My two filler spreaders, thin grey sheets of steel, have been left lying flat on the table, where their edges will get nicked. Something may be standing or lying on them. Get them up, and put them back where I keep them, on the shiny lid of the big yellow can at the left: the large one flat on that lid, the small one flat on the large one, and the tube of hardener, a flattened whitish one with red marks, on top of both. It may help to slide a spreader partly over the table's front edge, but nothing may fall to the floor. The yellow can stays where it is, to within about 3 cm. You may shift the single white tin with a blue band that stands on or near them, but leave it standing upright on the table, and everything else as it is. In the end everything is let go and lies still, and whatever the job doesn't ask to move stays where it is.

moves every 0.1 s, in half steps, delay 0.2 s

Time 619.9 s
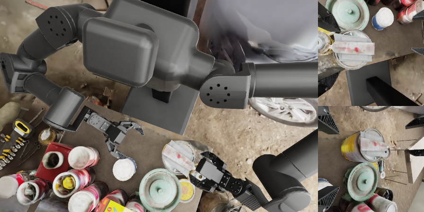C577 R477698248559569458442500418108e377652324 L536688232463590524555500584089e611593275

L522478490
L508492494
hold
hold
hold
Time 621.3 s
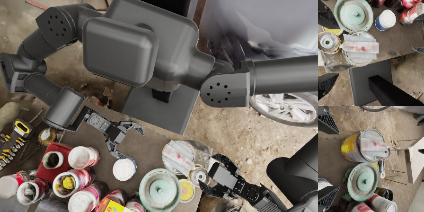C577 R477698248559569458442500418108e377652324 L543683230464590524554500584097e611590279

done
